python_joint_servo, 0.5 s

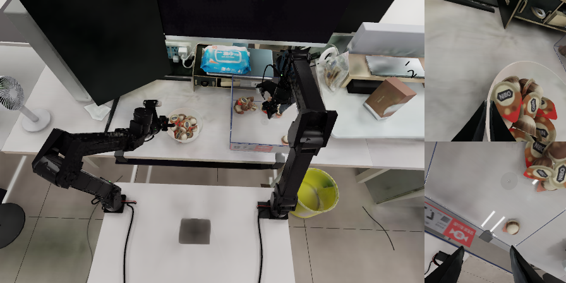R joints 2 110 104 -91 -1 -34, 334 -292 150, -15 0 -99, 58 -81 -9, 53. L joints -24 83 29 19 1 -21, 346 148 57, 73 -35 -59, -19 -93 32, 5. Camera -177 -49 890, 46 0 -89, 4 -100 2
right.servo_j([0.029, 1.920, 1.816, -1.585, -0.011, -0.589])
right.gripper.move(0.053)
left.servo_j([-0.422, 1.452, 0.513, 0.330, 0.010, -0.375])
left.gripper.move(0.005)

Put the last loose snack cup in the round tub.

right.servo_j([-0.058, 2.013, 1.605, -1.414, 0.222, -0.702])
right.gripper.move(0.054)
left.gripper.move(0.000)
